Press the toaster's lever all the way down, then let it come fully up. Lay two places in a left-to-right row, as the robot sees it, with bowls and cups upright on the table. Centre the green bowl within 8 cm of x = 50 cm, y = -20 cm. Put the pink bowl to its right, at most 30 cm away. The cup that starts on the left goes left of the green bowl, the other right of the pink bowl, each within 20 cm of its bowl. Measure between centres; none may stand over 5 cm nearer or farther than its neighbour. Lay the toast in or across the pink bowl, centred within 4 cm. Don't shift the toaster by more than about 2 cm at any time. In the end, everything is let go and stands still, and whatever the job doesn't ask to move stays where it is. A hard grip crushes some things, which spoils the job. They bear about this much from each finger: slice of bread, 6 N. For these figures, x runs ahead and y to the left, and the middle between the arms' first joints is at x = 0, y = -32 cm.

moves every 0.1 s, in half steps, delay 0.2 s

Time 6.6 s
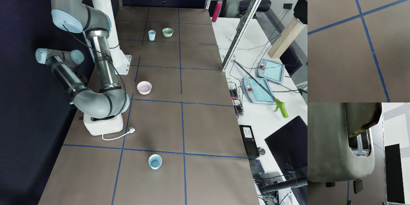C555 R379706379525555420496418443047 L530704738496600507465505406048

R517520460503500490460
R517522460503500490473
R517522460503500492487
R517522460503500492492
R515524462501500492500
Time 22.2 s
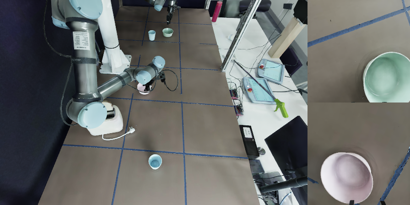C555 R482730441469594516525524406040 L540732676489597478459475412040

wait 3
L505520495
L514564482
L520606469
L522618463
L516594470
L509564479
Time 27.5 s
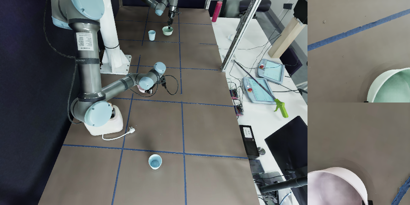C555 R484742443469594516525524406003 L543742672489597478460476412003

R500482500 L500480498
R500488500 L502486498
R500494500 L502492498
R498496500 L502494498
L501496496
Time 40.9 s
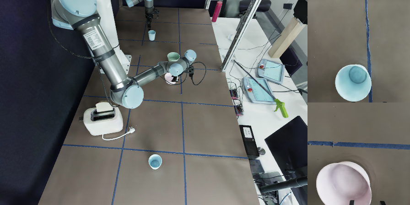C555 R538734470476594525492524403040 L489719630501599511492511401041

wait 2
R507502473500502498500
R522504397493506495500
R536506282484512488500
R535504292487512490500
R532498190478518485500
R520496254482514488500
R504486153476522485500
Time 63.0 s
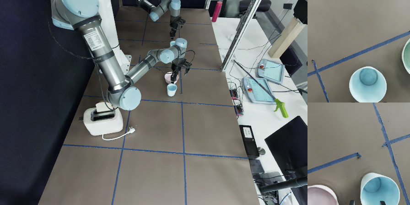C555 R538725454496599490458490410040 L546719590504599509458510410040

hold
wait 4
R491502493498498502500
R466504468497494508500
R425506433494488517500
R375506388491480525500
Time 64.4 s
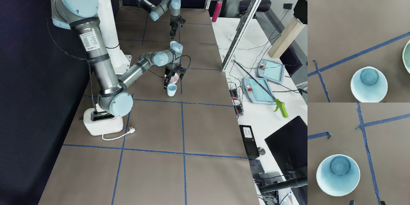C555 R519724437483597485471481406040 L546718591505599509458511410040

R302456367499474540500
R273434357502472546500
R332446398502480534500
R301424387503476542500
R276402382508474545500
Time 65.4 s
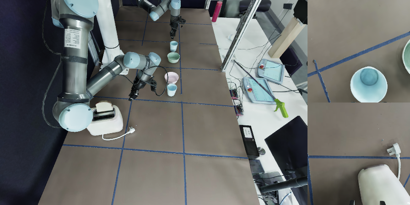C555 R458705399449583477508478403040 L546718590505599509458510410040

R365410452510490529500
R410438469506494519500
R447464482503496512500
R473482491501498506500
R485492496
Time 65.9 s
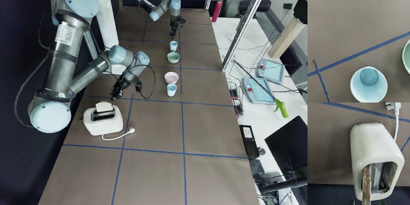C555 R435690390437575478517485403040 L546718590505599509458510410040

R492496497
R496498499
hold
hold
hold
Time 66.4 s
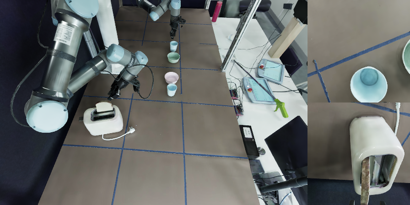C555 R432689389436573477518486403040 L546718590505599509458510410040

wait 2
R494508497
R489516495
R481524492498500498500
R477528491
R475532491
R473532491496500499500
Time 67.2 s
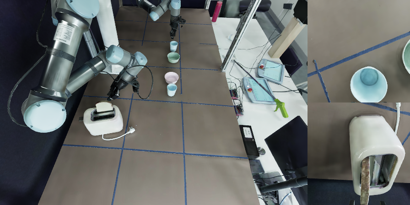C555 R431690388436573477519486403040 L546718590505599509458510410040

R473532491
R470534490
R470534490
R470534490498502500500
R470534490
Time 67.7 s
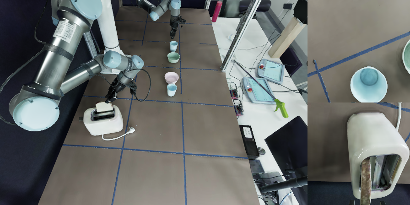C555 R427695387437573475519484403040 L546718590505599509458510410040

R470532490
R470532490498500500482
R472532489498500500482
R474528489500500500482
R477526491
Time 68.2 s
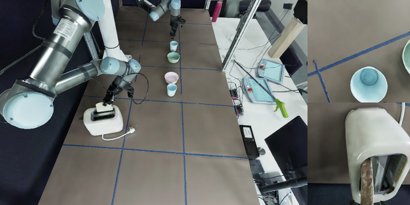C555 R423700385437573475518483403040 L546718590505599509458510410040

R483518492500500500483
R489512495500500500490
R494506497500500500490
R498504498500502500490
hold
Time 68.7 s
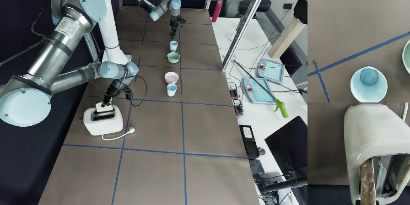C555 R420703384437573475519483403018 L546718590505599509458510410040

hold
hold
hold
hold
hold
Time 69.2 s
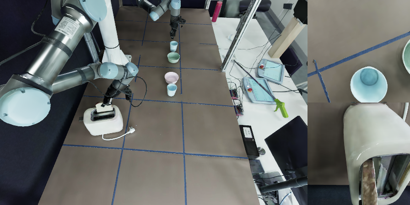C555 R419704384437573475518483403012 L546718590505599509458510410040

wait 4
R498490502
R498478502
R499468504
R499460504
R500456504
R500454504
R500454504
R499452506
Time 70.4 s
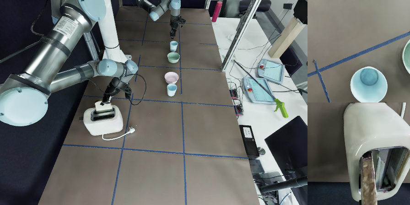C555 R419699384436573475518483403012 L546718590505599509458510410040

R499452506
R501452506
R501452506
R501454506
R501454508
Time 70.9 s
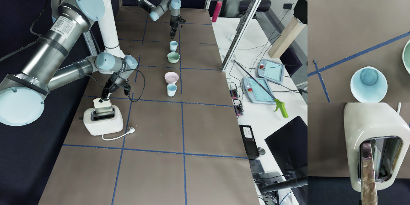C555 R419692385436573475518483403012 L546718590505599509458510410040

R501454508
R501452508
R503452506
R509454505
R514456502500498500500
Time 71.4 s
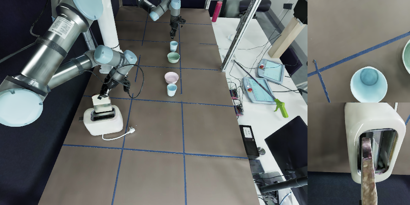C555 R419685386436573475518483403012 L546718590505599509458510410040

R522462499
R530466498498496498500
R534468496
R538472495
R540472495
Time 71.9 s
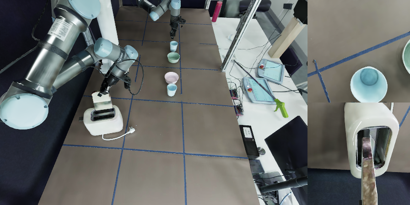C555 R421679386437573475518482403012 L546718590505599509458510410040

R540474495498498498500
R541474493
R541476493498498498500
R541476493
R541476493498498498500
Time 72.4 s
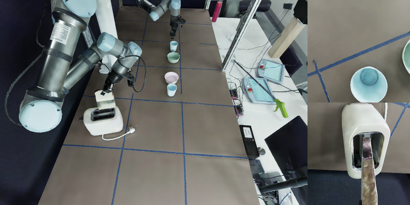C555 R427675385437573473519481404012 L546718590505599509458510410040

R541474493
R541474493498496498500
R541474493
R539474493
R539476493498498496500
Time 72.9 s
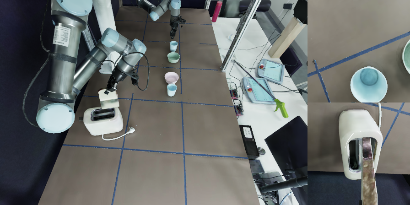C555 R433671384438573472520480404012 L546718590505599509458510410040

R539476493
R541476493
R541476493498498498500
R537478493
R532480494
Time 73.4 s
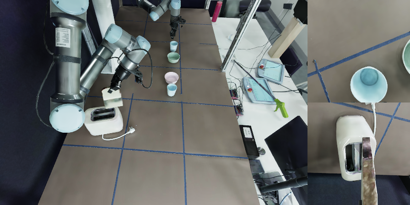C555 R439667383439574470521479404012 L546718590505599509458510410040

R522486497
R514490498
R508496499
R506498499
hold
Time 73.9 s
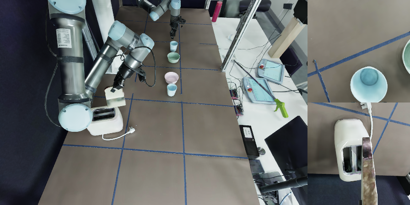C555 R443665382440574470521478405012 L546718590505599509458510410040

hold
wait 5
R504502500498498498500
R522510497492496501500
R550524496484492500500
R582542498472488501500
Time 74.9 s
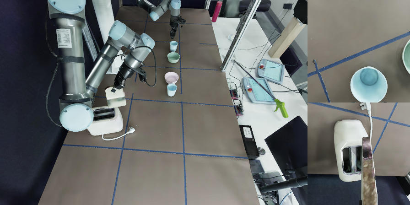C555 R444665382440574469521478405012 L546718590505599509458510410040

R619558503462482503500
R653574513452476500500
R683588532443470499500
R707602559437464494500
R723612591434458488500
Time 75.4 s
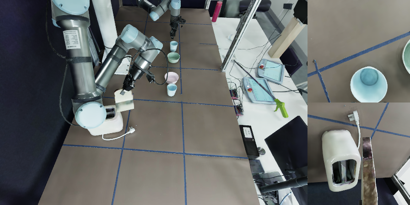C555 R457671382442567454528464411012 L546718590505599509458510410040

R673590583450466488500
R679594613450460484500
R681600647451454478500
R642580626462462483500
R649588663461456477500
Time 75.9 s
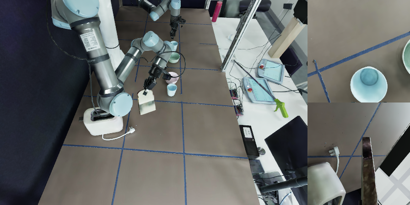C555 R487686392457551426540438433012 L546718590505599509458510410040

R647594699462450470500
R615574667471458475500
R614580706472452471500
R605582735474448467500
R578566694481458474500
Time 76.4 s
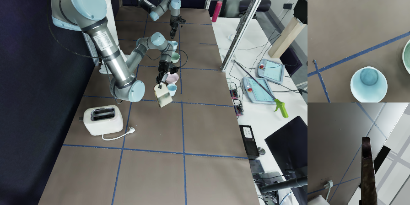C555 R510699416481538409544421458012 L546718590505599509458510410040

R572568723484452470500
R560564740488450469500
R542550694491460475500
R534548707495458474500
R521544707497458474500
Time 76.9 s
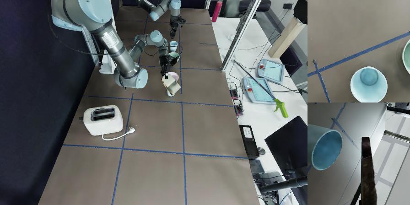C555 R523709448509528405539411478012 L546718590505599509458510410040

R513540704499460476500
R505534685501464478500
R500524645502472484500
R498516597503482490500
R497510559501488494500
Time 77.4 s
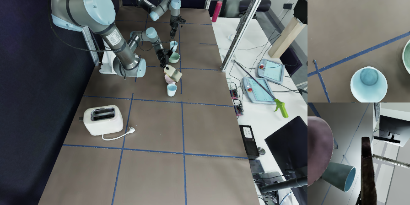C555 R527716478532524408531406487012 L546718590505599509458510410040

R496506531502494498500
R496504517
R497502508
R497502506
R499500504
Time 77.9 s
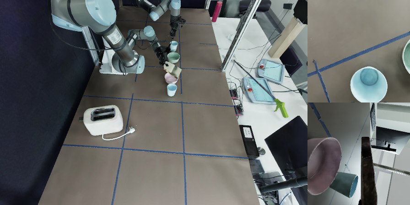C555 R526717487539523411529405488012 L546718590505599509458510410040

hold
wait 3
R500508498
R502518498
R502528498
R501536496
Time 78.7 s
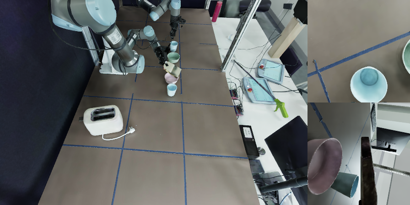C555 R526717487539523411529405488012 L546718590505599509458510410040

R500540496
R500542496
R500542496
R500542496
R500538498
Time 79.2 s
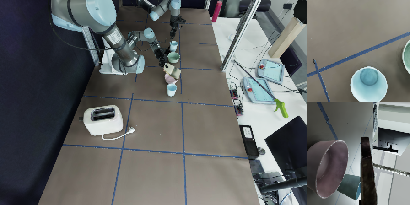C555 R526722487539523411529405488012 L546718590505599509458510410040

R500534498
R500530498
R500526498
R500518498500500500540
R500512500500500500540
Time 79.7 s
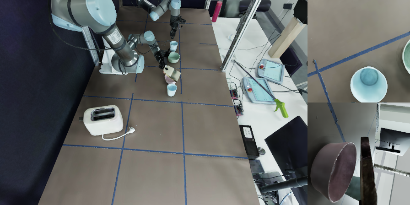C555 R526728487539523411529405488012 L546718590505599509458510410040

R500506500500500500540
R500504500498500500540
R500502500498500500540
R500502500498500500540
R500500500500500500536
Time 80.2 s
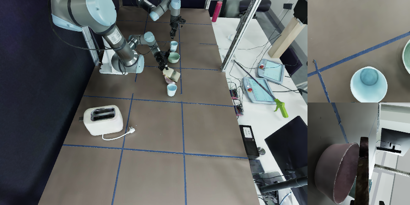C555 R526730487539523411529405488044 L546718590505599509458510410040

R500500498500500500536
R500500498500500500528
R500500498500500500515
hold
hold
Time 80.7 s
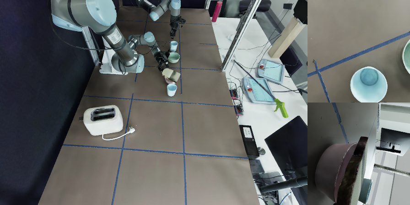C555 R526730487539523411529405488084 L546718590505599509458510410040

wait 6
R491500505
R481500508
R471500514
R464500517
R460498519
R458494521
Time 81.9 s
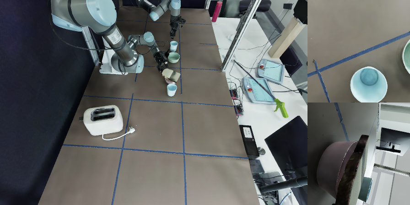C555 R525730487539523411529405489087 L546718590505599509458510410040

R460486521
R464478521
R472468516
R479462513
R483456510
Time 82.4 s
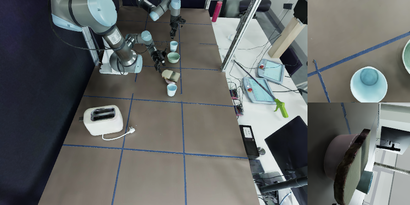C555 R519729489539522411529405489087 L546718590505599509458510410040

R487454508
R489454507
R491454505
R490460503
R492464503
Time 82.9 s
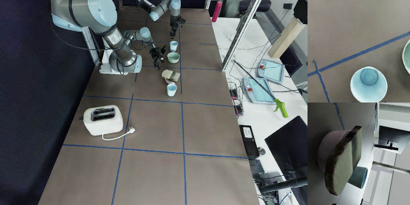C555 R517723491539523411529405488087 L546718590505599509458510410040

R494476503
R496484502
R496492502
R498496500
hold
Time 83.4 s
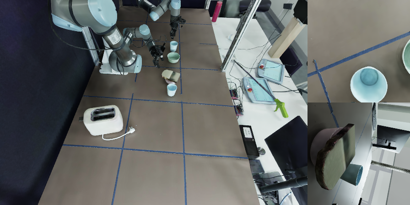C555 R516718491539523411529405489087 L546718590505599509458510410040

hold
hold
hold
hold
hold
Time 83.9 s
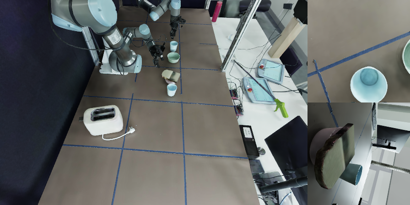C555 R515717491539523411529405488087 L546718590505599509458510410040

hold
hold
hold
hold
hold
